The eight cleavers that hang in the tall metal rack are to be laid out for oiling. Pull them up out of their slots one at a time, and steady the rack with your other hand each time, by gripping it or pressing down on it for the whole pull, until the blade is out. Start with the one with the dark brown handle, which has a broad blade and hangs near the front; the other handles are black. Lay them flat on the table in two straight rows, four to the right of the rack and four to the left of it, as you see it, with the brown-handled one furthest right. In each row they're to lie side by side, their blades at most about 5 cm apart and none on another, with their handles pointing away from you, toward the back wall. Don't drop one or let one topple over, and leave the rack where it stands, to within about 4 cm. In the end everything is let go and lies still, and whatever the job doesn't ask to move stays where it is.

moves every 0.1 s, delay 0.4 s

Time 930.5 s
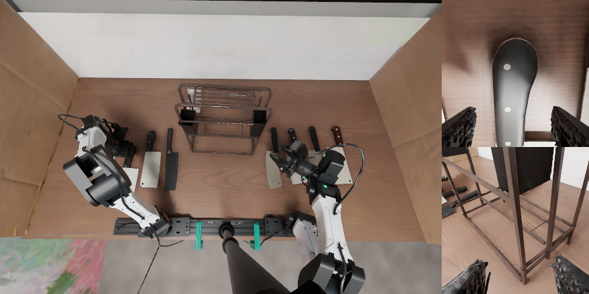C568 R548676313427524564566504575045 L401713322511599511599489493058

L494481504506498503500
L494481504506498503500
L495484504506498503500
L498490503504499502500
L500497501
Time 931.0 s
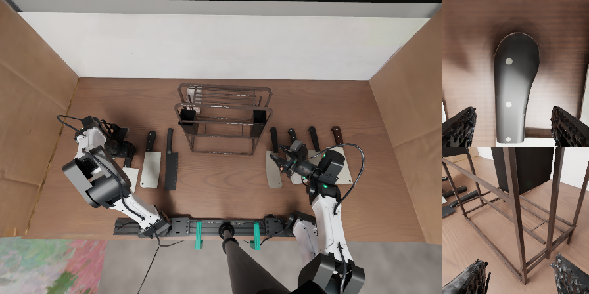C568 R548676313427524564566504575045 L401712321511599511599490495058

hold
hold
hold
hold
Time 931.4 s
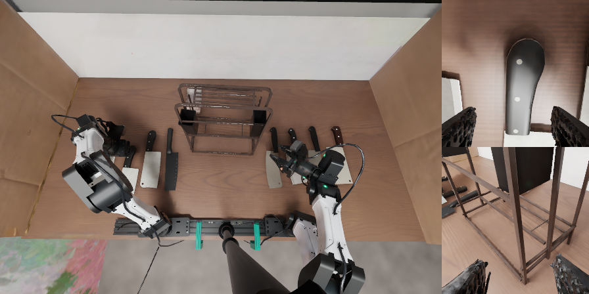C568 R548676313427524564566504575045 L399708322507598517600493496058

L502509495500504499500
L503517490500507499500
L504518487499508500500
L503517491499508500500
L501514497500506501500
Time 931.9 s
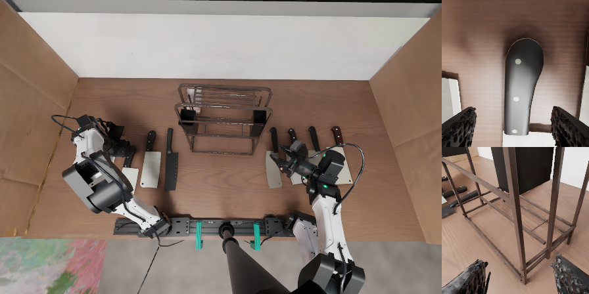C568 R548676313427524564566504575045 L399709322508598517600493496058

L500512499500504500500
L502513498499503500500
L502512498499503499500
L502513497498503499500
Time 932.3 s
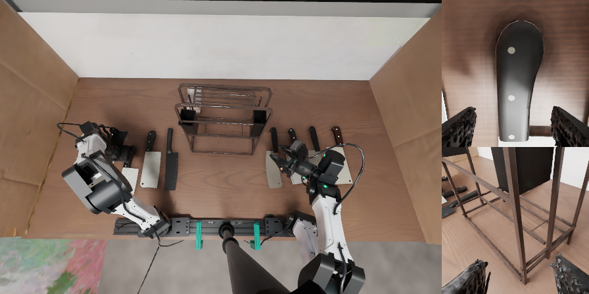C568 R548676314427524564566504575045 L400714319509598516599492492058

L502514498498503499500
L502514498498502499500
L503515497497502498500
L503517497497502498500
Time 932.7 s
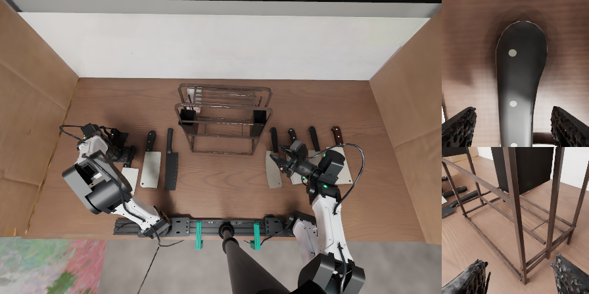C568 R548676314427524564566504575045 L400716319508598518599494490058

L502516497497502498500
L504516496496502497500
L503514496496502497500
L503513496497502498500
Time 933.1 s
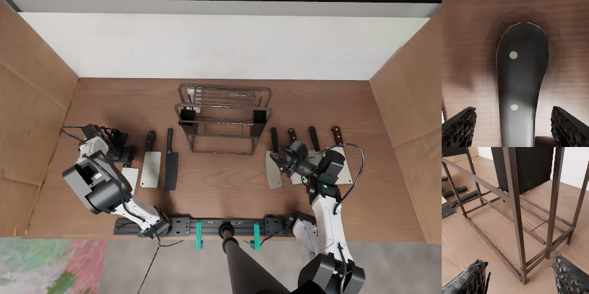C568 R548676314427524564566504575045 L399717319507598519599495490058

L503512497497502498500
L503512497497502498493
L503510497497502498493
L502506498
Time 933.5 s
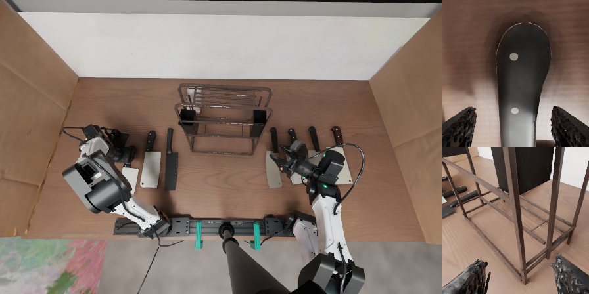C568 R548676314427524564566504575045 L399718319507598519599495490058

hold
hold
hold
hold
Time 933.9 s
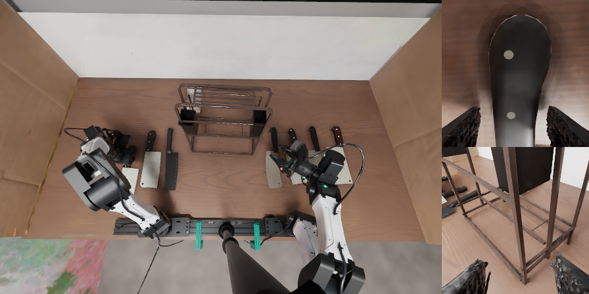C568 R548676314427524564566504575045 L400721319509598517599493489052

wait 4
L500499500500500500460
L500499500500500500460
L500500500500500500467
L499499501500500500467
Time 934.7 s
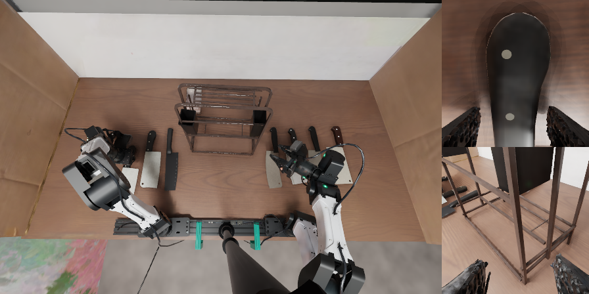C568 R548676314427524564566504575045 L400721318509598516599493488052

L499499501500500500467
L499499501
hold
hold
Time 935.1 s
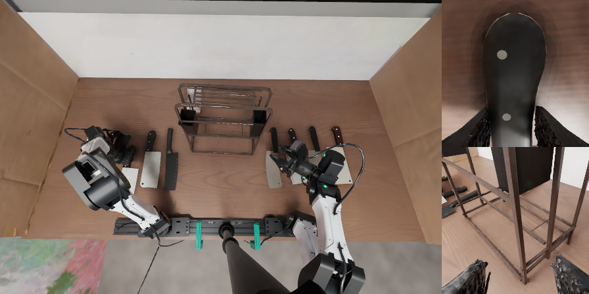C568 R548676314427524564566504575045 L400721318509598516599492488034

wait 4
L499495504
L499491507
L498490516501499501490
L496489524502498502490
L496491533502497502490
L497492535502496502490
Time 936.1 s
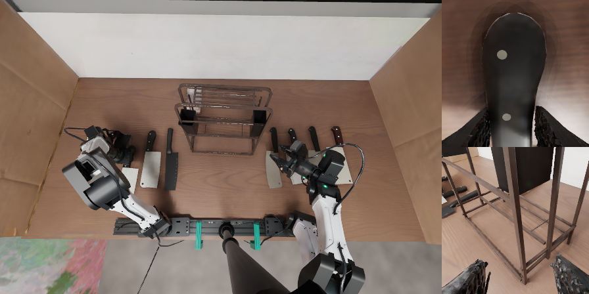C568 R548676314427524564566504575045 L400721318510598515599491488034

L498494530502496502490
L497494525501495502490
L497494521501495502490
L497495520501496503490
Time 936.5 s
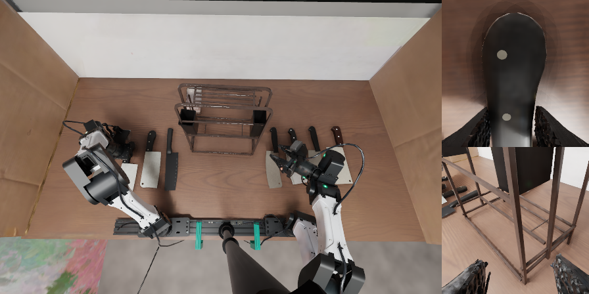C568 R548676314427524564566504575045 L399720325511598515599491489034

L498494516501497503490
L498495513501497502490
L498496513501498502490
L498496511502498503490
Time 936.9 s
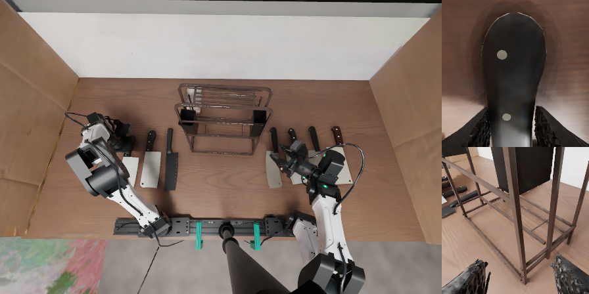C568 R548676314427524564566504575045 L399720332511598515599490492034

L499498510502499503490
L499499510502499503490
L499500510502499503490
L499501509501499502490
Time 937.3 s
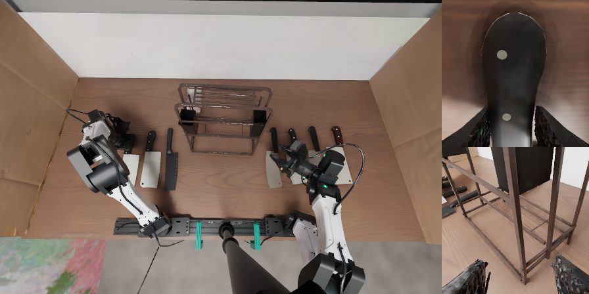C568 R548676314427524564566504575045 L398721334511598515599490493034

L499501507
L500500506
L501500505
L500500505
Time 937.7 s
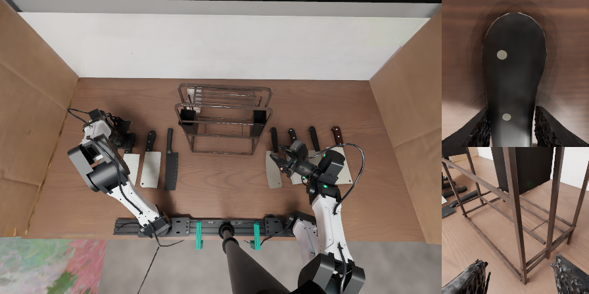C568 R548676314427524564566504575045 L398721335510598516599491494034

L500500505
L501500504
L500500503
L500500502
hold
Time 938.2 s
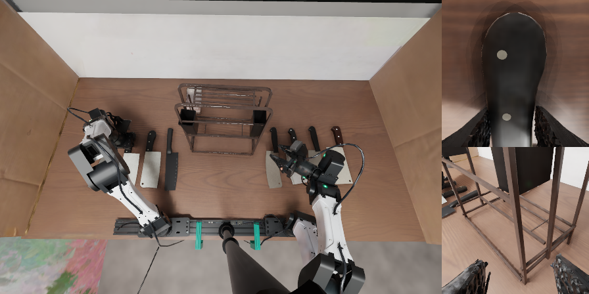C568 R548676314427524564566504575045 L398721336510598516599491494034

hold
L500500501501500501514
L500500501501500500507
L501501499500500500505
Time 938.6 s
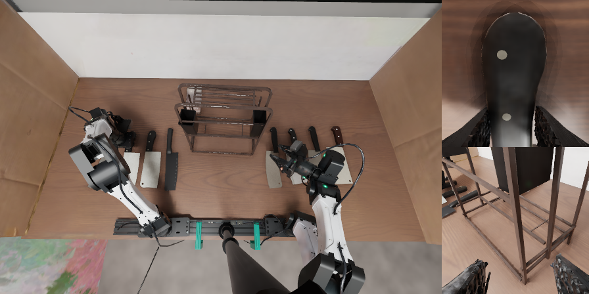C568 R548676314427524564566504575045 L398721337509598516600492494034

L501501497
L501501497
L501501497
L501501497
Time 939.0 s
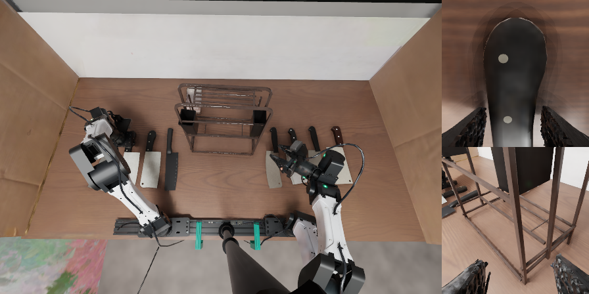C568 R548676314427524564566504575045 L398721338508598517600493494042

L501501497499500500516
L501501497499500500516
L501501497499500500508
L501501497
L501501497
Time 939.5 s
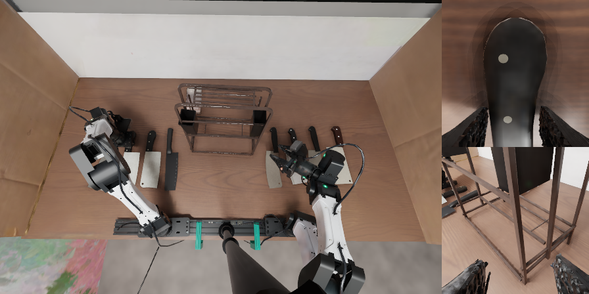C568 R548676314427524564566504575045 L398721338508598517600493494045

L501501497
hold
hold
L500488500
L500478500
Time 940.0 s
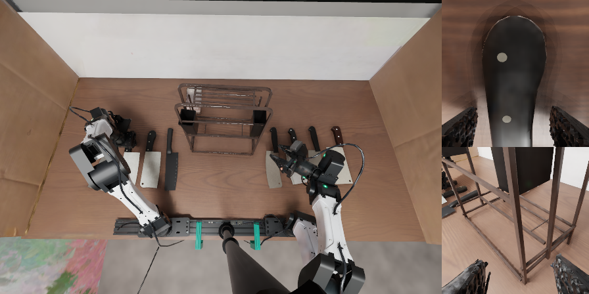C568 R548676314427524564566504575045 L398721338508598517600493494056

L497467504
L491457512506500503500
L477453516508502504500
L465454514509503505500
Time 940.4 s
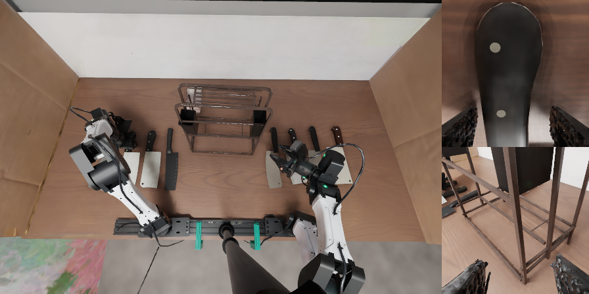C568 R548676314427524564566504575045 L399722335510599513599491495056

L454464512509505505500
L451477507507505504500
L457488505505506502500
L474498504503506500500
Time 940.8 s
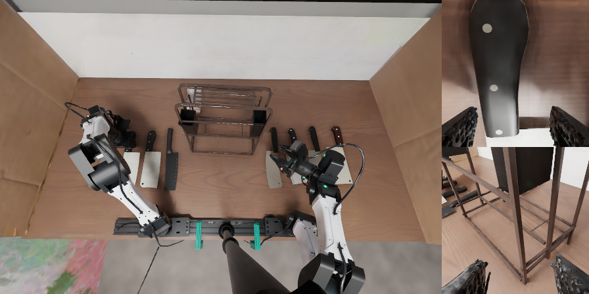C568 R548676314427524564566504575045 L399715334512599510599488495056

L479500504503506499500
L479496506504506500500
L477495507504505500500
L479495505504504500500
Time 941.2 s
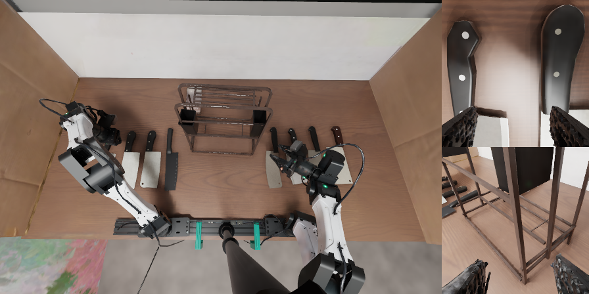C568 R548676314427524564566504575045 L386709335508599514599493492056

L482496506504503500500
L484497505504503500500
L484497505504503500500
L484497505503503500500
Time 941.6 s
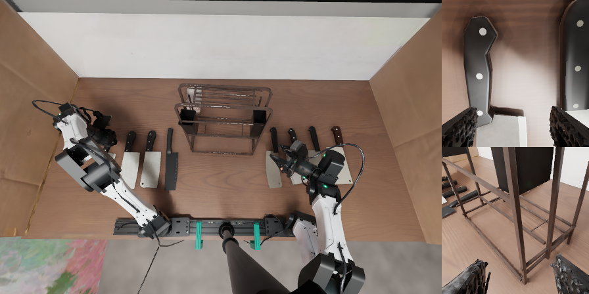C568 R548676314427524564566504575045 L381709334510599513599492488056

L484497505503502500500
L487496505504502500500
L490496505504502500500
L492496505504501500500
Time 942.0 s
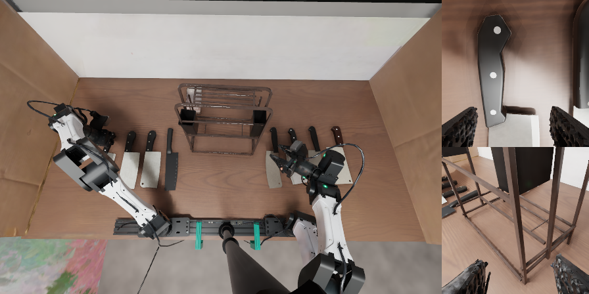C568 R548676314427524564566504575045 L377709334510599513599492487056

L492496506503501500500
L492496505503501500500
L493497505503501500500
L494498504
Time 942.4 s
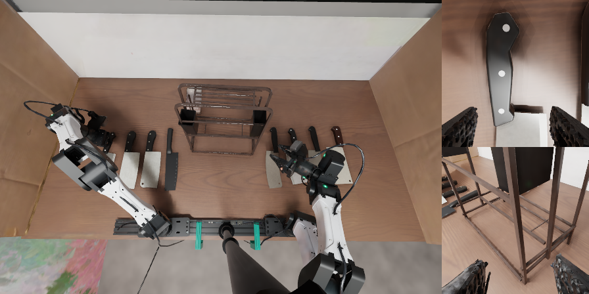C568 R548676314427524564566504575045 L375709334510599513599492486056

L496499503
L498500502
hold
hold
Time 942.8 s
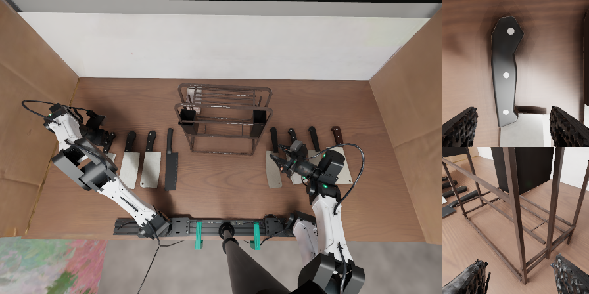C568 R548676314427524564566504575045 L374709335510598514599492485056

hold
L498510500
L497518500
L496523499
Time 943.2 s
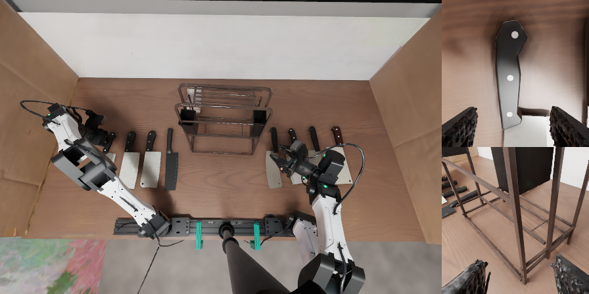C568 R548676314427524564566504575045 L374709335510598516598492484056

L501525495
L504525493
L506523494
L506520495
L506517494
L506516494
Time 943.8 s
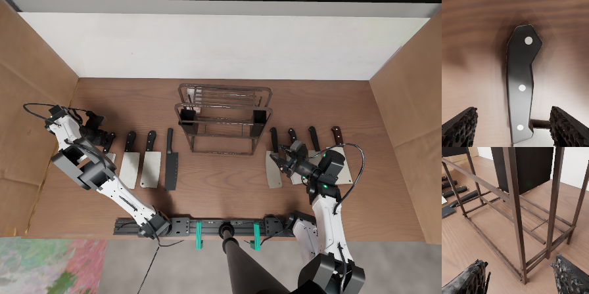C568 R548676314427524564566504575045 L371713337509598517599494484056

L506516494
L506516495
L506517494
L506515494
